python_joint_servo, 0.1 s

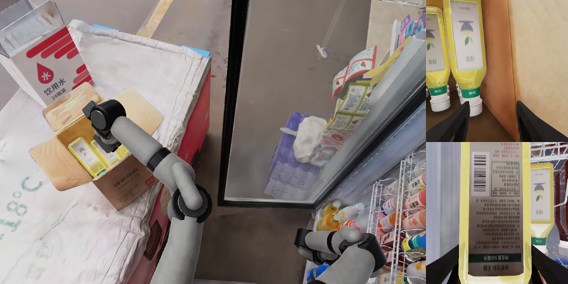R joints -63 39 -120 -79 47 82 -15, 173 -465 22, -44 -76 -49, 86 -50 1, 58. L joints -88 -28 99 -75 -111 81 -56, 505 329 340, 51 -2 -86, 61 -69 38, 47. Camera 32 31 1178, 48 2 -87, 6 -100 1
right.servo_j([-1.096, 0.679, -2.092, -1.377, 0.816, 1.436, -0.269])
right.gripper.move(0.058)
left.servo_j([-1.543, -0.494, 1.721, -1.315, -1.942, 1.413, -0.976])
left.gripper.move(0.047)

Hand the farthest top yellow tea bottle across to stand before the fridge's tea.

right.servo_j([-1.130, 0.660, -2.158, -1.388, 0.769, 1.451, -0.299])
right.gripper.move(0.018)
left.servo_j([-1.575, -0.438, 1.839, -1.306, -1.953, 1.387, -0.909])
left.gripper.move(0.046)
